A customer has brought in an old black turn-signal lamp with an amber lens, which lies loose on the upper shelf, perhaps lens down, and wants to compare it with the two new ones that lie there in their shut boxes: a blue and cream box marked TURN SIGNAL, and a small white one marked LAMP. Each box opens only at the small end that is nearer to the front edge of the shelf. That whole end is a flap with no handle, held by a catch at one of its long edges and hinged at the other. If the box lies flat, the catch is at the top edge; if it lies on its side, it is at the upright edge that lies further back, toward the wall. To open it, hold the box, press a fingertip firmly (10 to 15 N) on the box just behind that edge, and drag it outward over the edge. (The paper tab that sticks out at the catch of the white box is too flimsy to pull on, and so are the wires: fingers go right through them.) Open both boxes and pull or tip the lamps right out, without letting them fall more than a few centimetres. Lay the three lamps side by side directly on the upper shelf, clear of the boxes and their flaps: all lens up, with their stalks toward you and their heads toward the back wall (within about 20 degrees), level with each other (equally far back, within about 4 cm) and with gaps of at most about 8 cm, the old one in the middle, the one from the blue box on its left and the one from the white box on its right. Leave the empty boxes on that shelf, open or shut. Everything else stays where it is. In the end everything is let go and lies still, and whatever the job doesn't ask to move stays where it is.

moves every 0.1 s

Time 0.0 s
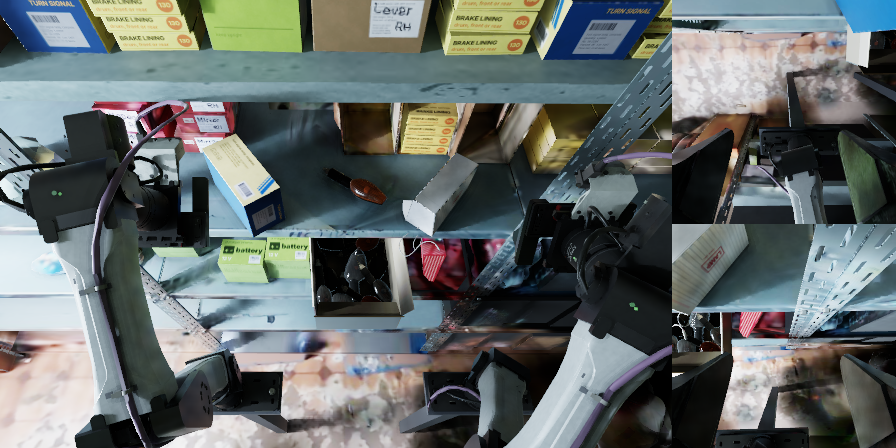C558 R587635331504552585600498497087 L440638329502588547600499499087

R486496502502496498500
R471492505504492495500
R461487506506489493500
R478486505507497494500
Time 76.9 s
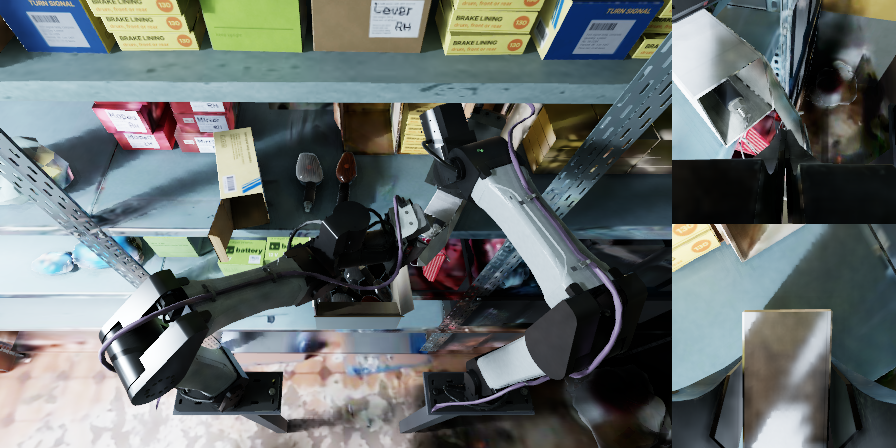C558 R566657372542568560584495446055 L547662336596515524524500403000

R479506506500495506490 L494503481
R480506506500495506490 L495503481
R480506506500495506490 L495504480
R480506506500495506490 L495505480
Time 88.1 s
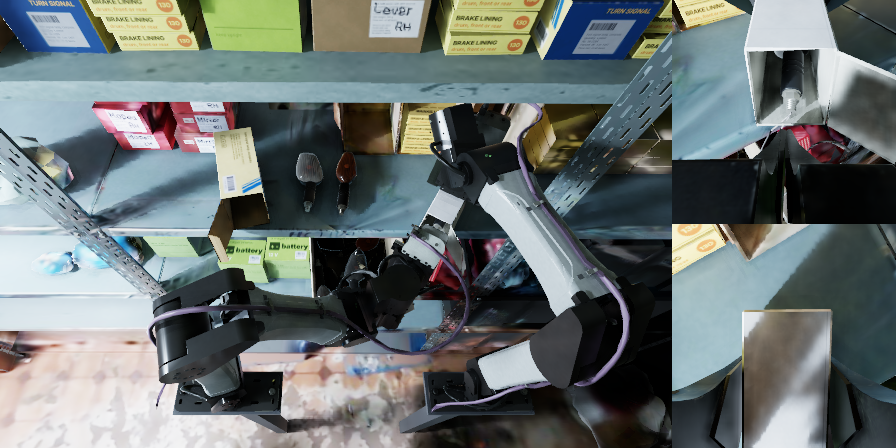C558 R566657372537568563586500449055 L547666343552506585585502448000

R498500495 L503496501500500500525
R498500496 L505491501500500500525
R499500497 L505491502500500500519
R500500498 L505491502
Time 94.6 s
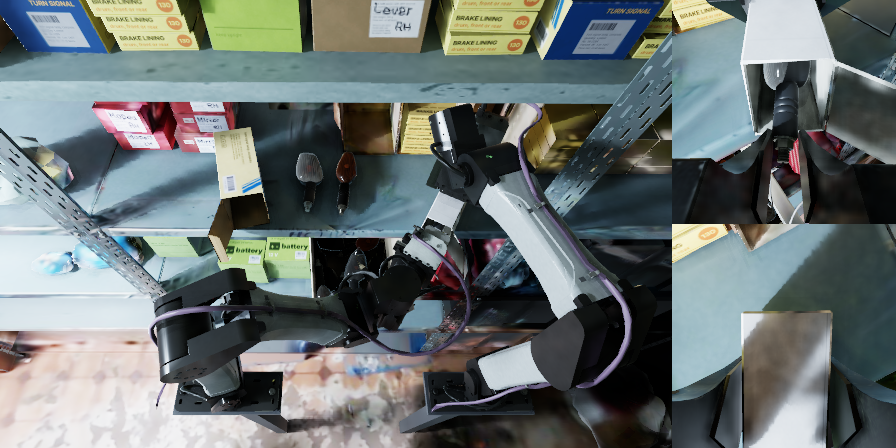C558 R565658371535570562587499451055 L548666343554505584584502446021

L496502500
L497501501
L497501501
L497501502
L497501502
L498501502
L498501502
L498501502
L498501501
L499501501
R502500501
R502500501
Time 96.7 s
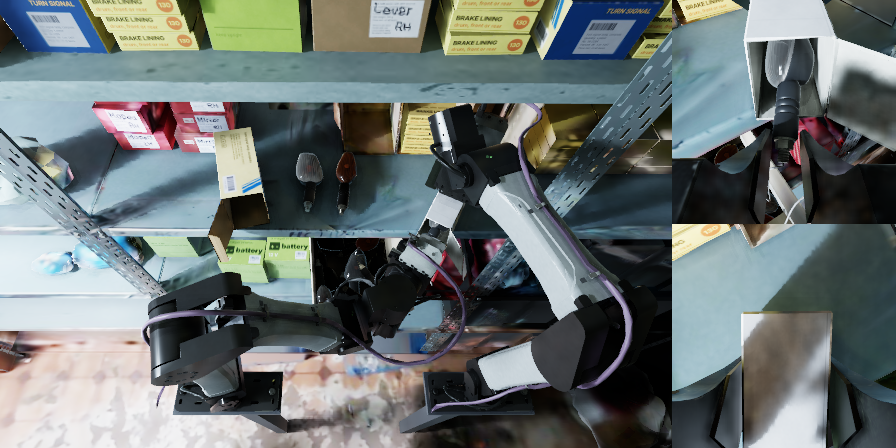C558 R564658370534570562587500452055 L545668340552506585585503448034

R504499502 L500503500500500499521
R504499502 L506496498501503497500
R504499502 L508496498501504497500
R504500502 L509496497501504497500
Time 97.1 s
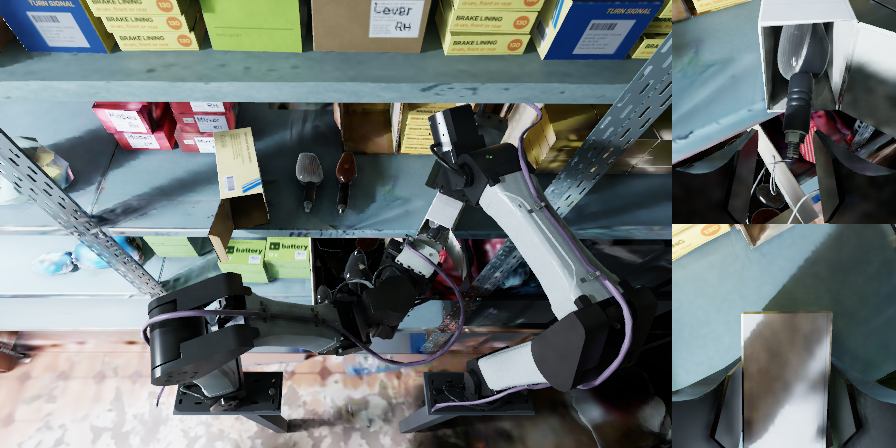C558 R564658370534570562587500452055 L544669341549507587587504450046

R504499502 L508495498501504497500
R503499502 L507496498501503497500
R503499502 L506497498500503498500
R503499502 L505499502505503496500
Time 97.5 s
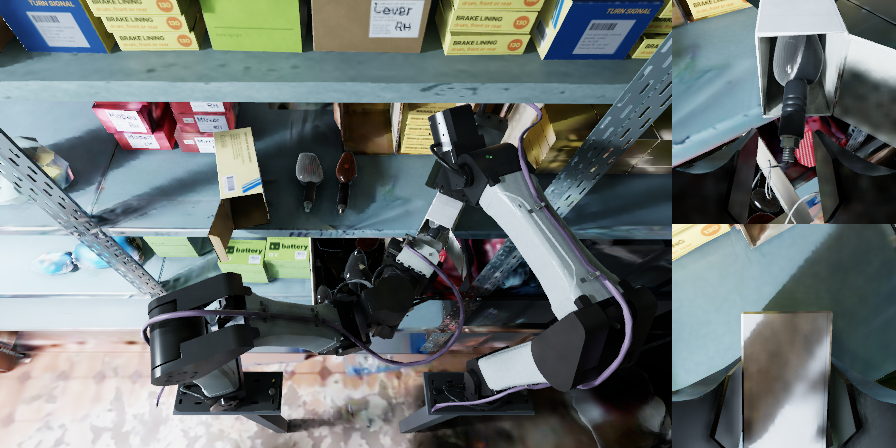C558 R564658370534570562587500452055 L545667340551504586586502449046

R503499502 L503500505510503494500
R502499502 L501501505511503494500
R502499502 L499497504498503478500
R501500502 L499488505484502460500
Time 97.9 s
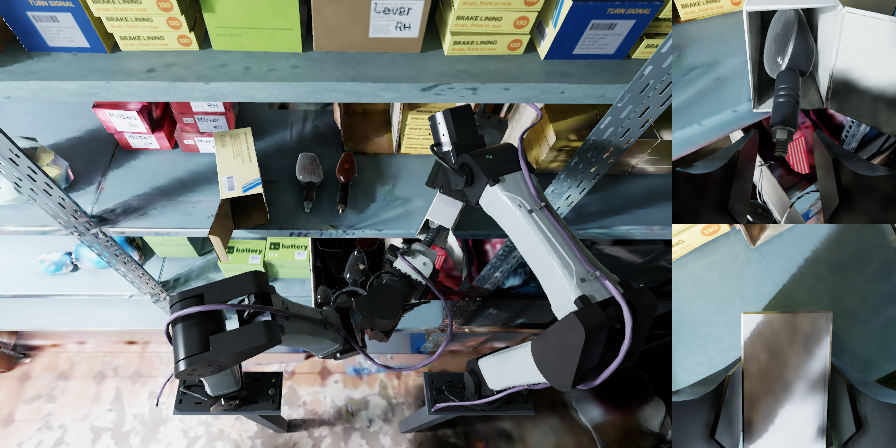C558 R564658370534570562587500451055 L546671340555498584584500445046

L499487505473503446500
L500491502467504439500
L500491500464505436500
L501490499462506433500
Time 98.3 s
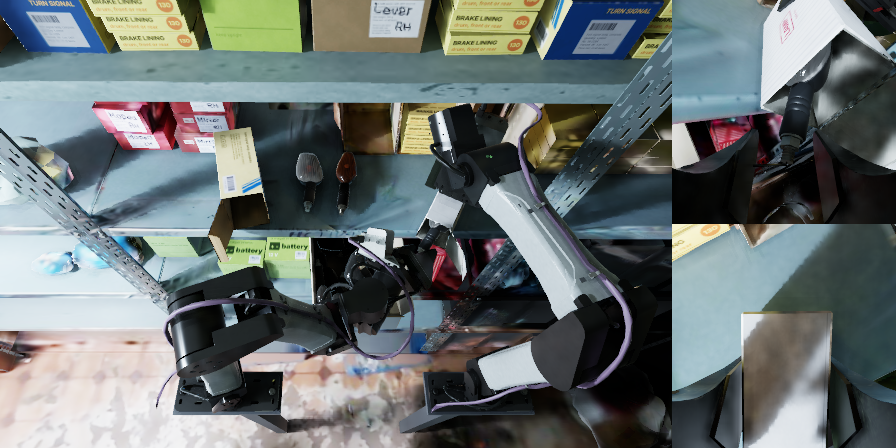C558 R564658370534570562587500451055 L546669341554495584564438455046

L501491500462506433500
L501494500461506433500
L501497500471505451500
L499496501482503469500
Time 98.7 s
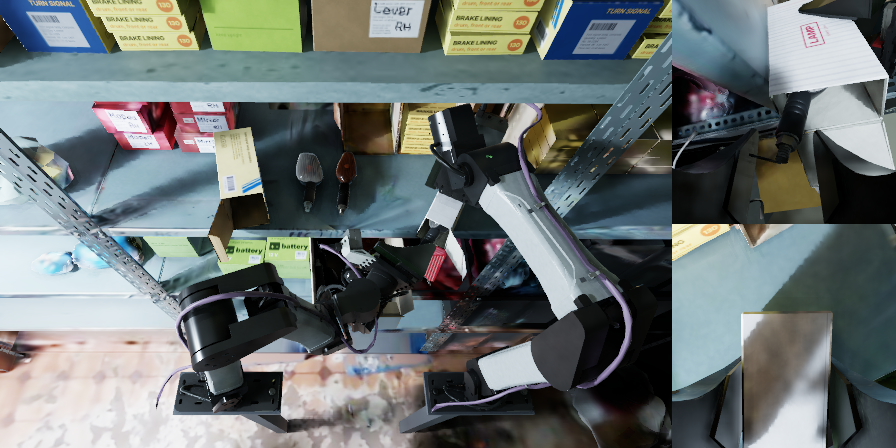C558 R564658370534570562587500451055 L547669340554494584518403482046

L498493502491501483500
L498496503495500491500
L497500503497500495500
L497501503498500497500
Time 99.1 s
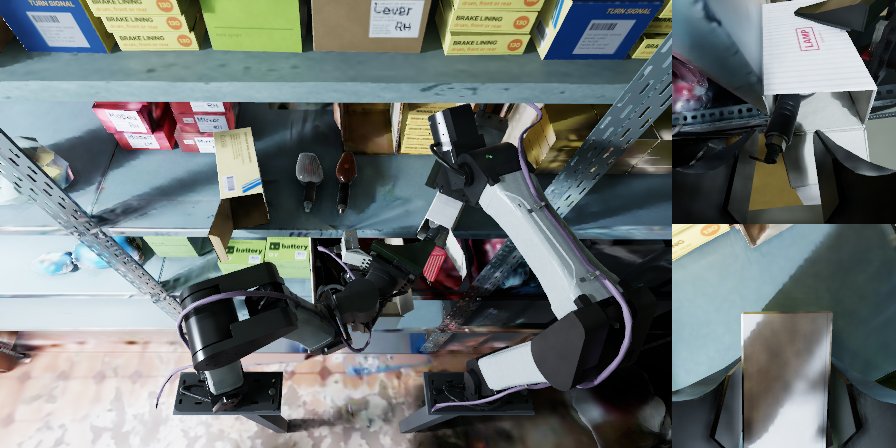C558 R564658370534571562587500451055 L547667340554493584507401487046

L498501503
L499502502
L500502500
L500502500
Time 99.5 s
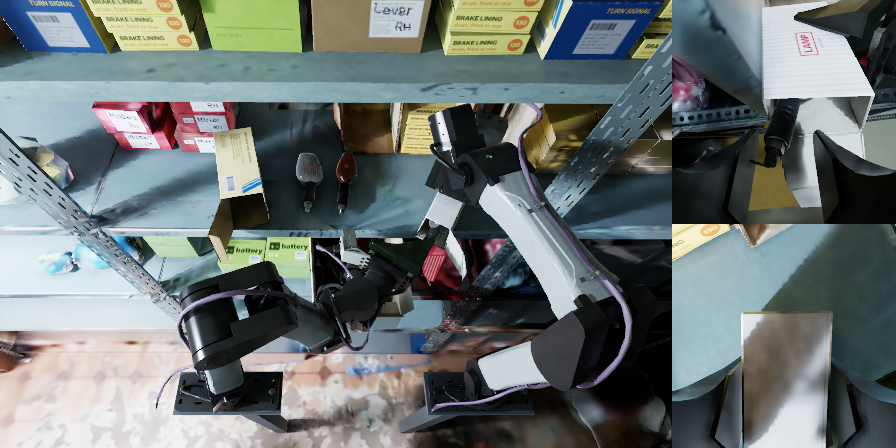C558 R564658370534571562587500451055 L546667341554493584506401488046

L500503500
L500503500
L500502500
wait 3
L502501502
L505501504
L505498504500500501486
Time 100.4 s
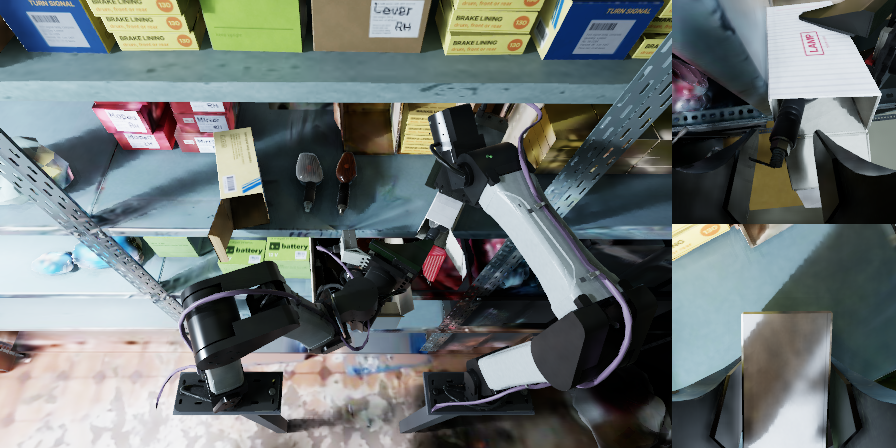C558 R564658370534571562587500451055 L546668341554494584506401488046

L505494503500500501486
L505489502499500500478
L505486502499500500486
L504485502499500501473
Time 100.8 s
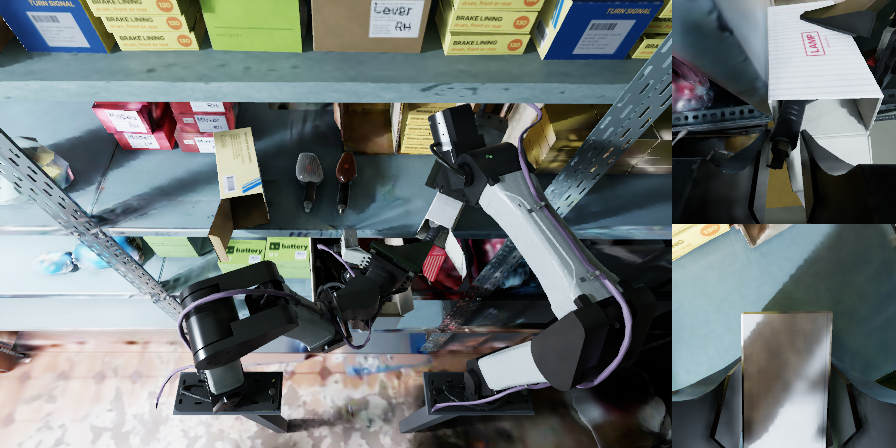C558 R564658370534571562587500451055 L547668342554495584507401489024

L503484501499500501477
L503484501500500500477
L503485501500500499477
L500484496500499498490
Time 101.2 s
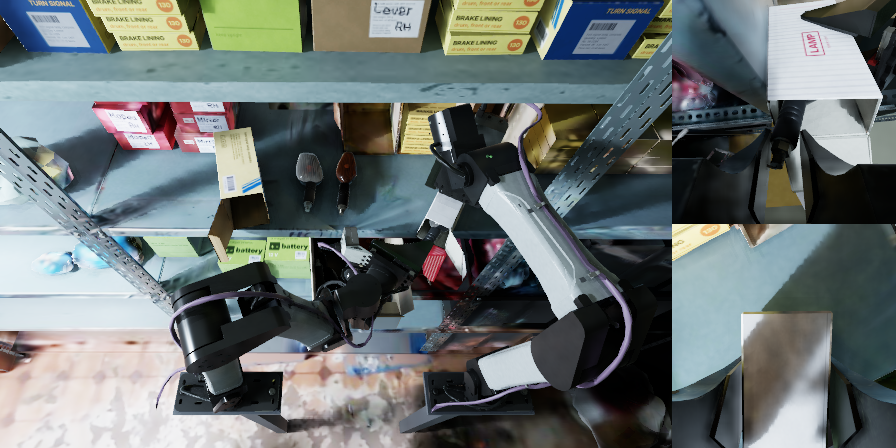C558 R564658370534571562587500451055 L547668341554497584510401490024

L497483491499499499490
L495483487
L493483486498498498490
L493484486499498497490
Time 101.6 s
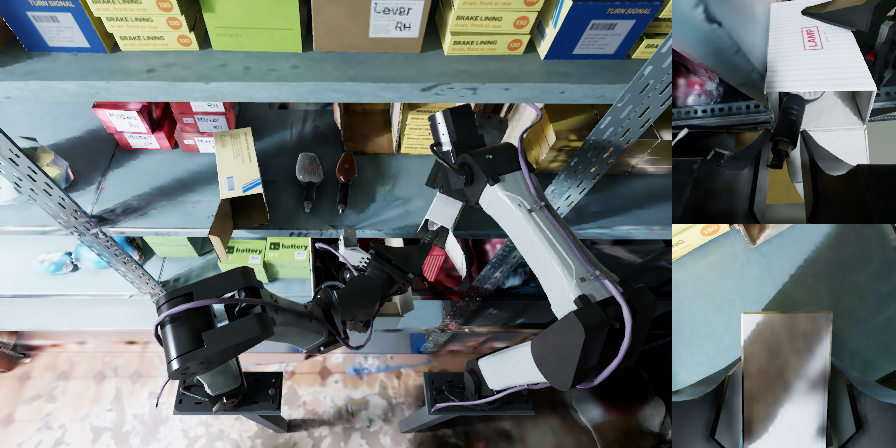C558 R564658370534571562587500451055 L545667339555500584513401492024

L495484490499498496490
L495484491499498496490
L495483490499498496490
L494483489499498496490
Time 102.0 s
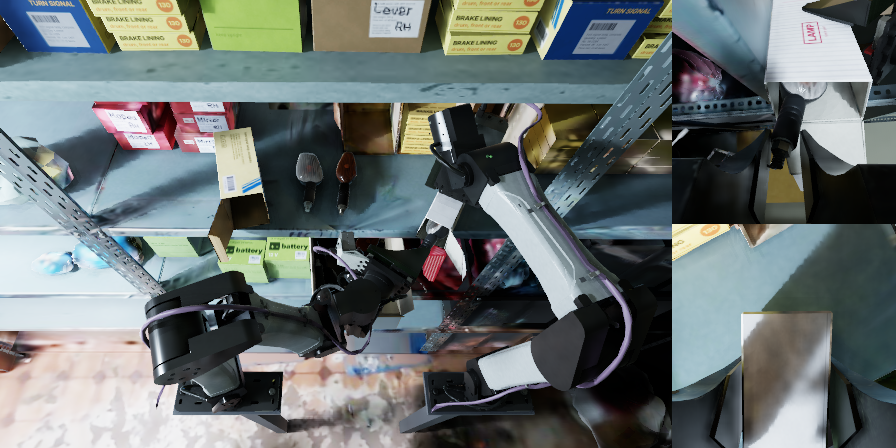C558 R564658370534571562587500451055 L544667337554502584514401493023

L493483489500498496490
L495483491500498496490
L496483494500498495490
L497484496500498495490
